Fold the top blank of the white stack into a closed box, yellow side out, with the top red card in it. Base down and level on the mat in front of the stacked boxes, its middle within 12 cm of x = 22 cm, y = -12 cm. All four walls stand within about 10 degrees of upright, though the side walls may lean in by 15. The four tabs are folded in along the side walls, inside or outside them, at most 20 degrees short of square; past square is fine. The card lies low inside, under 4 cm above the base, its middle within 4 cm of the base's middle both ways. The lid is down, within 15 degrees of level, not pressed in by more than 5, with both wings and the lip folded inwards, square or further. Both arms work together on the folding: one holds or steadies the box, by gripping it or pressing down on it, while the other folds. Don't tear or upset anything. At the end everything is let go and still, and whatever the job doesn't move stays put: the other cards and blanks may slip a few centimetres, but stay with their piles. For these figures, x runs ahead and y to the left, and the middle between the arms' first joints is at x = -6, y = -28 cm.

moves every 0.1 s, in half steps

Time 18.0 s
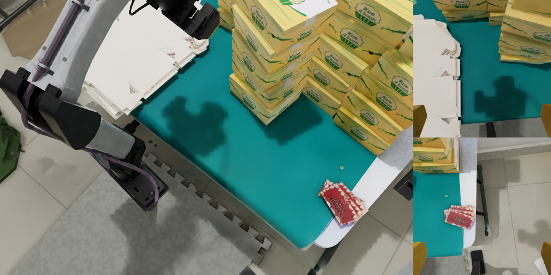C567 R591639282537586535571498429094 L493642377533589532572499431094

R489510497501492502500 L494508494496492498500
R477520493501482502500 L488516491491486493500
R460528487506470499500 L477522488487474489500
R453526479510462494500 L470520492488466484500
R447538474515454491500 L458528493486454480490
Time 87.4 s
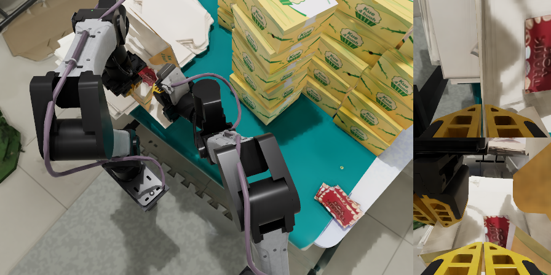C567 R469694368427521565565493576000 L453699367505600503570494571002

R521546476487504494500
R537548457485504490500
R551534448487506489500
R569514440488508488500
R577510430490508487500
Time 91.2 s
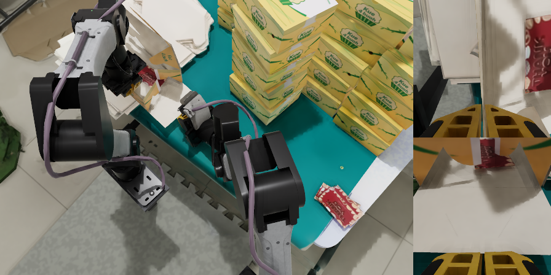C567 R483716360435537566570497571000 L453699367505600503570494571002

hold
hold
hold
R496472512505502501500
R492444521511502503500
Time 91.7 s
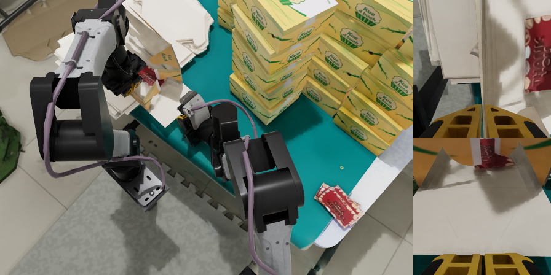C567 R483716360435538566571497571000 L453699367505600503570494571002

R486416523511502503500
R483392522512502504500
R474372530515502505500
R468370536516502507500
R465416535509500504500
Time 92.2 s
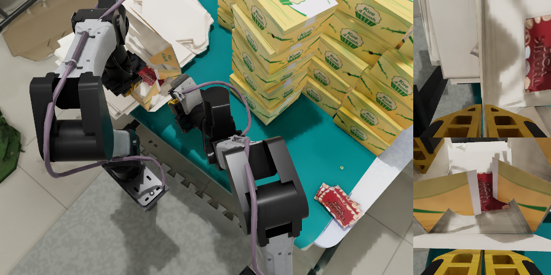C567 R478703365436537567571497570000 L453699367505600503570494571002

R466460532501500502500
R477480521499500498500
R486490511499498498500
R493500504
R495500503
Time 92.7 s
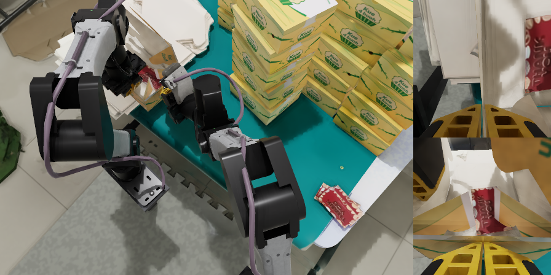C567 R474699368436538566571498570000 L453699367505600503570494571002

R497498502
R497498502
R497500502
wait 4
R507498489
R514496477502498499500
R528492462
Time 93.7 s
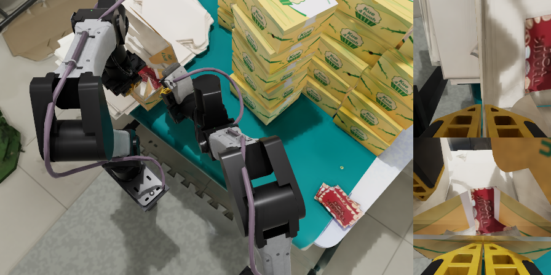C567 R474700368436538566571498570000 L453699367505600504570494571001

R541488445499496498500 L499502498501498502500
R559468427 L498506492502496508500
R574444421507494503500 L496510481501494513500
R591438403507496503500 L500510477505494520500
R596442388507496503500 L502510476509494527500
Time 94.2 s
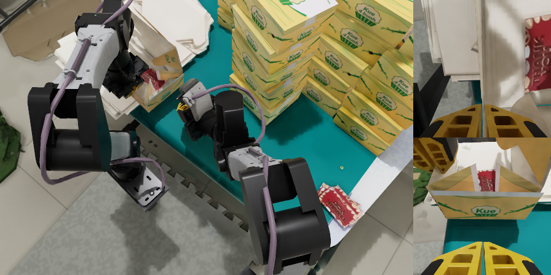C567 R487696354436540566571498570000 L454698365501600507571494570002

R599446377505496501500 L516510476519506531500
R598450376505496501500 L525510476521514532500
R596454377505496501500 L531518470518530526500
R595458378505496501500 L531524470515538521500
R584466387504496500500 L526528470508550516500
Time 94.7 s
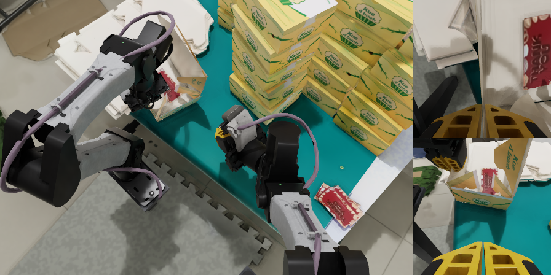C567 R509686333439539569574498567000 L464699360493597521586495550002

R573472396504496500500 L523526472502556511500
R555482413503496501500 L510522482501560509500
R543492425501496502500 L501520490500564507500
R525502441499496503500 L499520491498570504500
R514508450498496504500 L499520491496576505500
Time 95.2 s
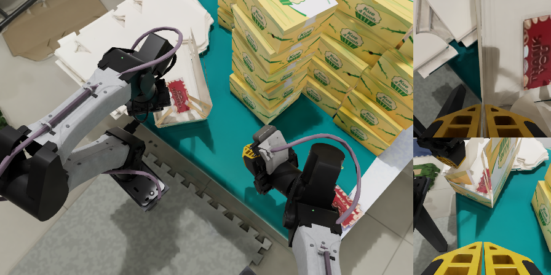C567 R521681321441541570576499565000 L467701358501596527599495516002

R504502467499494503500 L498524489491580505500
R501494478502496503500 L499526491489582504500
R499496487502496503500 L502514503493582504500
R498502489500498504500 L508500516498582504500
R498502489 L507500519498582504500
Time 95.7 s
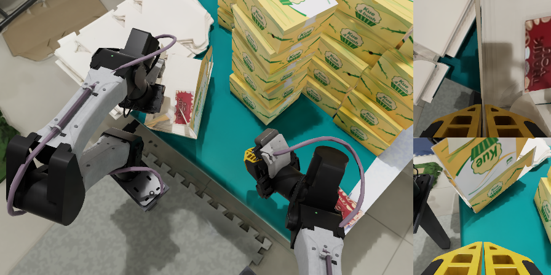C567 R521682319440541569576501566000 L466702358509597521596497473002

R498502489 L506500522498580504500
R498502489 L508504521496578505500
R498502489 L511504522496578505500
R498502489 L516502527495578508500
R499502491 L521502532496580509500
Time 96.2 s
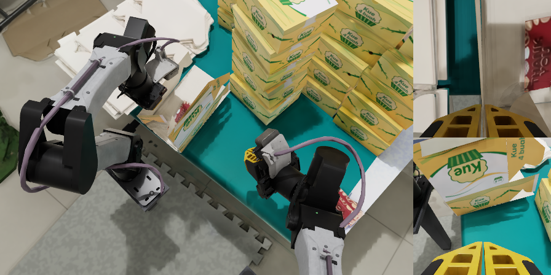C567 R521682319439540568575501566000 L467704361512599509575497433002

R499504491 L524502532496578509500
R499504494 L526502531496578509500
R500504496 L529500532500578507500
L530502531499578505500
L534502529499578503500
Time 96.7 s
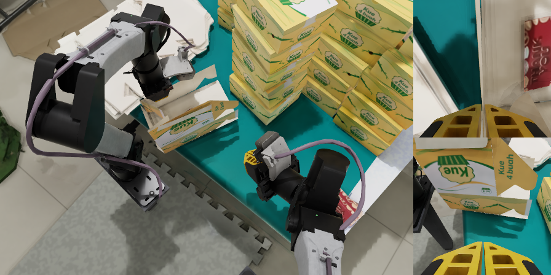C567 R521682318439540568575502566000 L471704366510600500541496409002

L537502527501578502500
L542500524501578497500
L546500522500578493500
L549500519499578491500
L552500517500578488500
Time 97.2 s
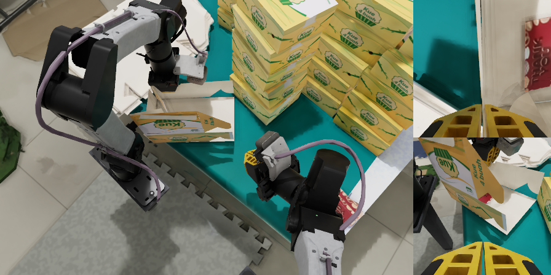C567 R521682318439540568575502566000 L479704371510599495491496400002

L557500517499578487500
R503502501497502499500 L560500515497576488500
R497522502489504502500 L565500515494576487500
R492544502483508503500 L567500511494574487500
R478558518480506502500 L564502510494568487500
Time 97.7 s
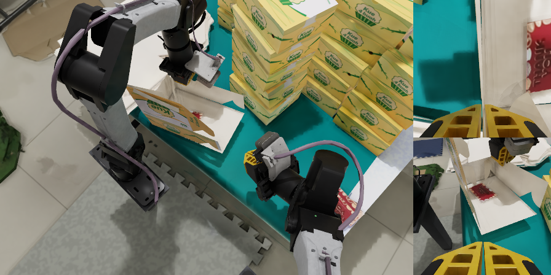C567 R521684319439541568576503565000 L490703375512599489448497415002

R466564530480506502500 L560502506494562490500
R461538556490504499500 L549504503495550491500
R464514573499504498500 L540504501493542492500
R475506559503504498500 L522506494492528495500
R486494546508504498500 L510508489493518497500
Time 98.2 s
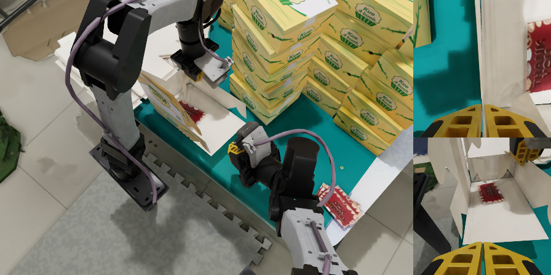C567 R514690327438541567574502567000 L496703377512598484428497431001

R493494527 L507510489495512499500
R495498519 L505508490495508499500
R496498516 L505508490495506499500
R498496515 L505508490493504500500
R498498515 L507508491493504500500
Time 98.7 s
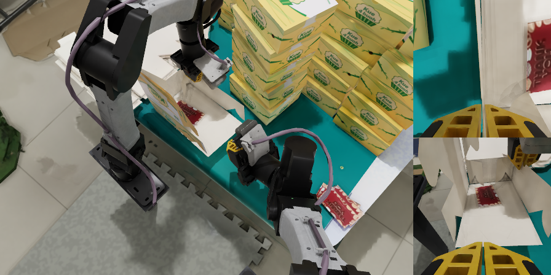C567 R513690328439540568575501566000 L496703376511598483426497433002

R498498515 L507508491495504499500
R498494515 L509508495
R500490512 L507504496
R500492507 L505504497
R499498503
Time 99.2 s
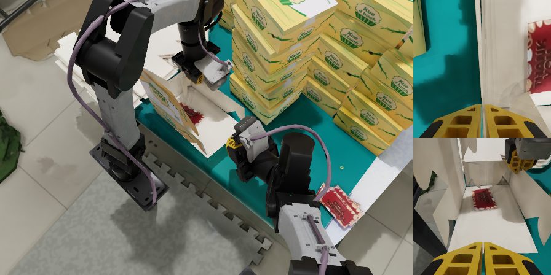C567 R513690330440541569575501566000 L497704375511597481425496434002

hold
hold
hold
R513500513502504499500
R525498529502510496500
R542504542502518496500
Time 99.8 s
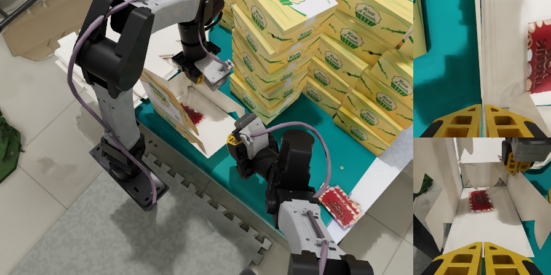C567 R514690333441541570576500564000 L497704375512597481425496434002

R554510547502524496500
R570518554501530495500
R578522560501532495500
R573516559503532493500
R564514552504530495500
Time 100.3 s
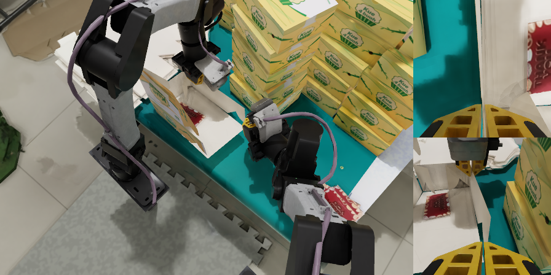C567 R524692344455539580586494551000 L497704375512597481425496434002

R531514544504520495500
R507516538501514497500
R475518529500506500500
R449516524499500503500
R437534492493494504500
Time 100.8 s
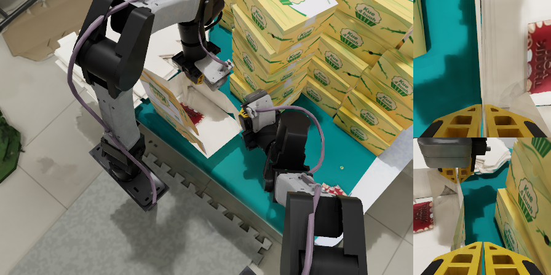C567 R521695351459538583588492547000 L497704375511597481425496435002

R435552462487492506500
R437534480493492504500
R437518503498494504500
R441514522499496503500
R445508533503498501500
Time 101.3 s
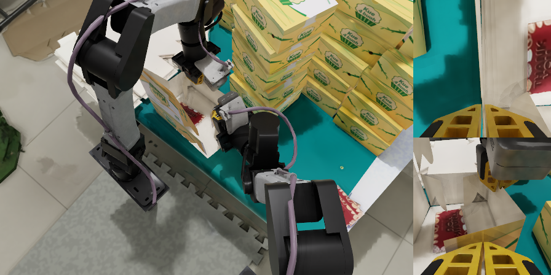C567 R505697352451536579583494555000 L497704375511597481425496435002

R461510528503500501500
R473512516500500500500
R496510486497496499500
R510506459496490498500
R523498437495484496500
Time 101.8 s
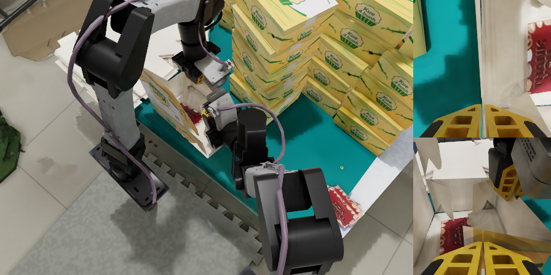C567 R501699353448537577582495557000 L497704375511597481425496435002

R529488420495478496500
R536472416498478497500
R534472409496478498500
R513486401496478500500
R492498397495478503500
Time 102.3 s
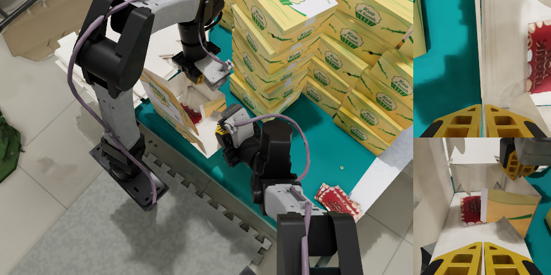C567 R507695338442541571577498564000 L497704375511597481425496435002

R466510390492478507500
R455516387493478509500
R456514403496484509500
R461510420500488507500
R467504464501492506500
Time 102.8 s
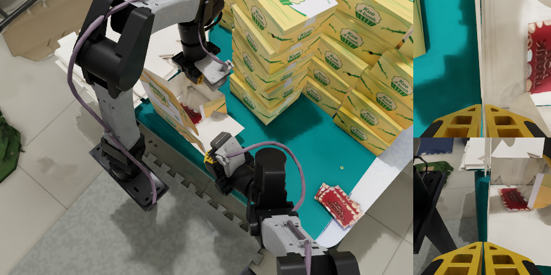C567 R500695323434538564570500572000 L497704375511597481425496435002

R468498498500492504500
R471508522500490504500
R472510538500488504500
R494506555502488503500
R515502563504488502500
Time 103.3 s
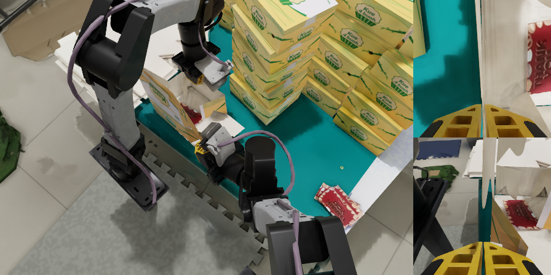C567 R495696331430536561566501575000 L497704375511597481425496435002

R523504573504490502500
R524512572501492502500
R498520559497492502500
R478522553497492502500
R474518534498494501500
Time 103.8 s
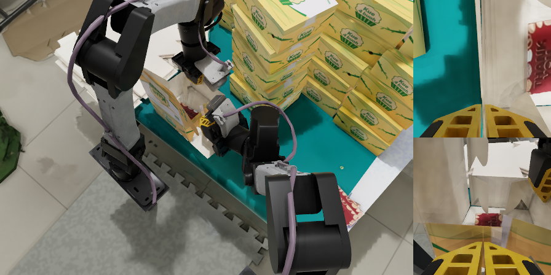C567 R497698347428535560564501576000 L497704375511597481425496435002

R477516521498494501500
R501512490496500498500
R523510472497504495500
R539504456498508492500
R550496444499510491500
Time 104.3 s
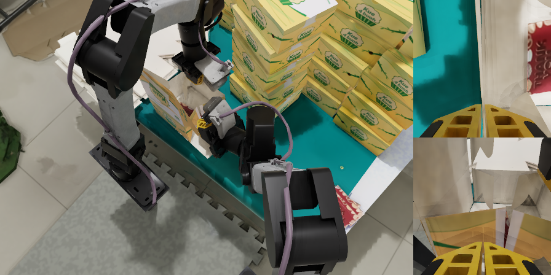C567 R496700345428537559564503576000 L497704375511597481425496435002

R569482440503514489500
R576478433503518486500
R574484430502516487500
R567490434502516487500
R554510442498510492500
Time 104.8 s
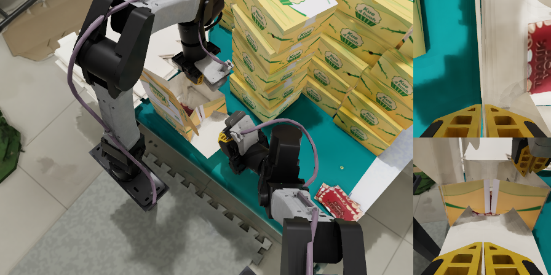C567 R510695335437540567573499569000 L497704375511597481425496435002

R540526446496504493500
R528566450489502497500
R519594451484498500500
R515600458484496500500
R511596461487496501500
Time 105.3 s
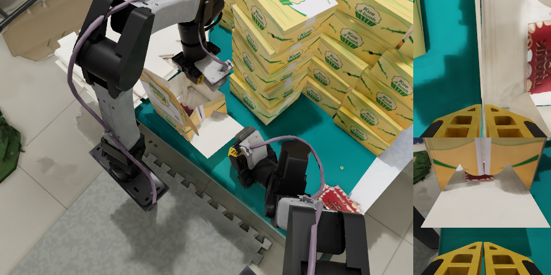C567 R515707330441545567575501566000 L497704375511597481425496435002

R508550481500496500500
R506518494507498500500
R503504493506498499500
R502508487
R501512483
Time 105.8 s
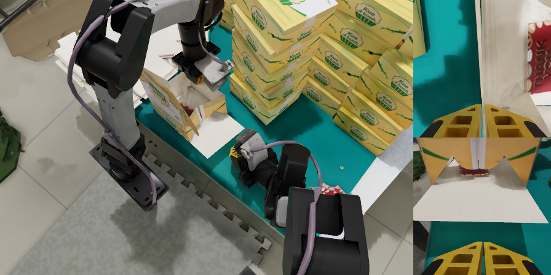C567 R516709332441542569575497566000 L497704375511597481425496435002

R501512483
R501512483
R501512483
R501512483
R500512484
R498508489
R499504494
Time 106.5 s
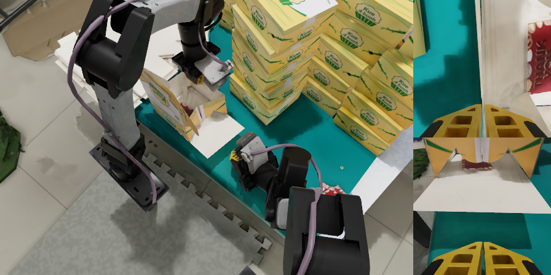C567 R516710330441543568575498566000 L497704375511597481425496435002

hold
hold
hold
R497502514498502501500
R493504527498506501500
R482506539
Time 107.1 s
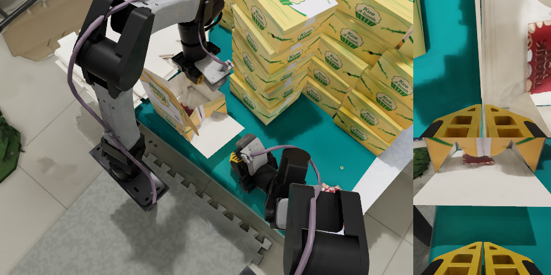C567 R516712330441544567575499566000 L497704375511597481425496435002

R472498554502506499500
R469466561509506499500
R473438563515508498500
R474412562516508500500
R473392563516508500500
